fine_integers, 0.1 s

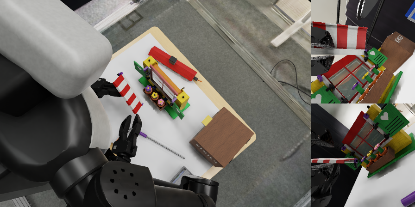R 161 -34 195, 75 62 -25, -62 51 -60, 35. L 217 74 179, 68 -71 19, 65 47 -59, 14. Camera 117 -236 1142, 15 19 -97, 78 -62 0
16122,-3421,19481,-11466,14193,141,3457,21748,7377,17884,1182,14903,-12013,1398

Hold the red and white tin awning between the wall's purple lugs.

16262,-3501,19435,-11507,14129,124,3500,21922,7094,18465,1496,14655,-11960,0
